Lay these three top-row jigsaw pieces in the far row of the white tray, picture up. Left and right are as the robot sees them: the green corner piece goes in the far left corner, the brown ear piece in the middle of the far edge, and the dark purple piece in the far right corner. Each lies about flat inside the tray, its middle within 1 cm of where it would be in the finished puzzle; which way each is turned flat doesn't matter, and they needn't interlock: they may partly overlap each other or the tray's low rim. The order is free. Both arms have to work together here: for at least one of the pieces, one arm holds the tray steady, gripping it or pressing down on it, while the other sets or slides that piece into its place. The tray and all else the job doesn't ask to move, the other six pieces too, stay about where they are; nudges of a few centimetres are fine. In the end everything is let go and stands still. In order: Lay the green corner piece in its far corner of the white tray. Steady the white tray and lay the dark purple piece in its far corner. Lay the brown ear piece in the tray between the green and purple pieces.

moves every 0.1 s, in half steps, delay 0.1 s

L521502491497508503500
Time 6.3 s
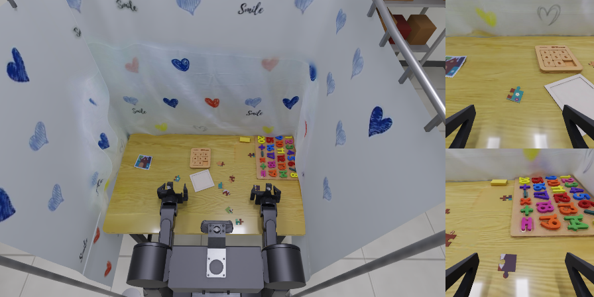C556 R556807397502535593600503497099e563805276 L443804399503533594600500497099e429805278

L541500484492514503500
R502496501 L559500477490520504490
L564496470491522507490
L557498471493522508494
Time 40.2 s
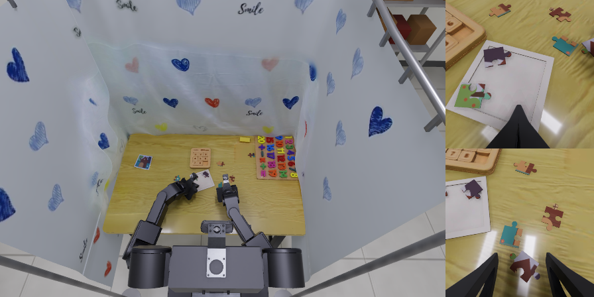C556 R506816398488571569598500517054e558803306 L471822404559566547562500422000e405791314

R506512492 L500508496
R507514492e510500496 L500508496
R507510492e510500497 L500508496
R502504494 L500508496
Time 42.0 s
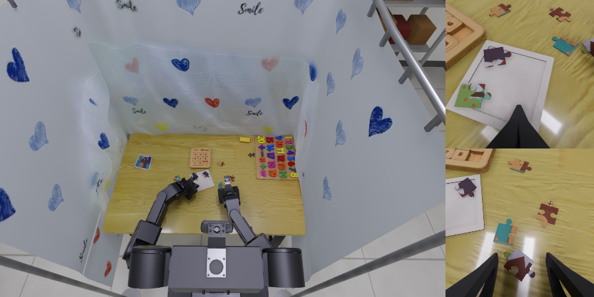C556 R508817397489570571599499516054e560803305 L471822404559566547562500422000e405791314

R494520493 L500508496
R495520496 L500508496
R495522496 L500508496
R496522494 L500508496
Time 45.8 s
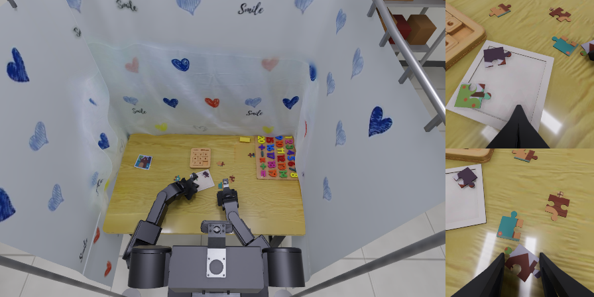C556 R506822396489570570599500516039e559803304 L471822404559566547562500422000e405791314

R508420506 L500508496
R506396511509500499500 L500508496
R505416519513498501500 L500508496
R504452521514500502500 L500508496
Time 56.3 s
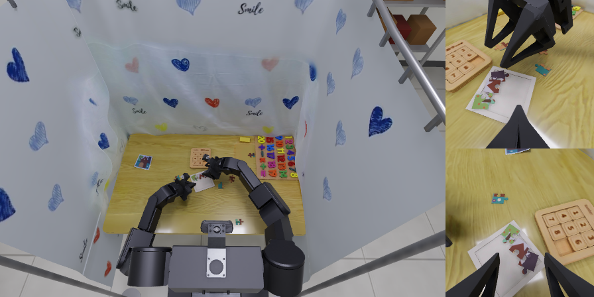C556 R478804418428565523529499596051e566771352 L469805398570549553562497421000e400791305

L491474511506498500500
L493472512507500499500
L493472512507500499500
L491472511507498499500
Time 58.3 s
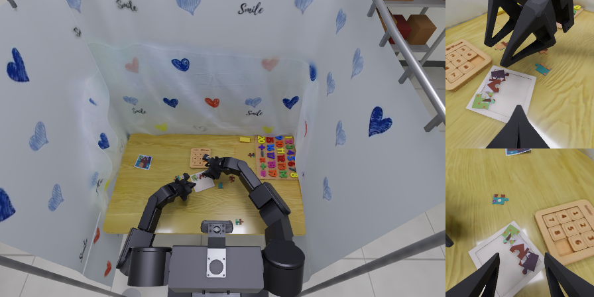C556 R478803418427565523529499596051e566771352 L469805398569549553562497421000e400791305

L490472513507498499500
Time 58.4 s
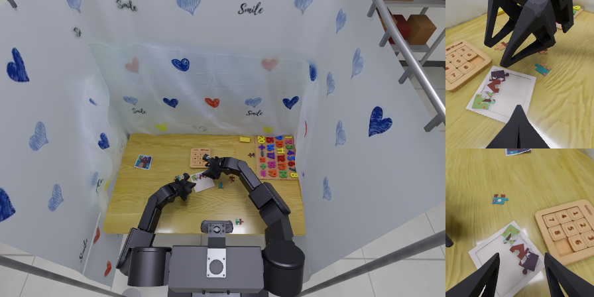C556 R478803418427565523529499596051e566771352 L469805398569549553562497421000e400791305

done
